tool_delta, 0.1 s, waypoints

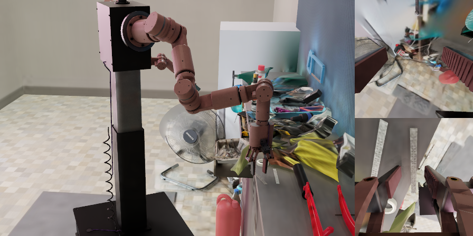R 306 731 1429, 1 100 0, -96 1 -29, 40. L 125 754 2633, 68 67 30, 37 4 -93, 81. Base. Camera 928, 0 34 94, 100 0 0

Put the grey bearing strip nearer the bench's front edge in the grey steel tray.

R502500500500500500481 L499500500500500500500 B500500500
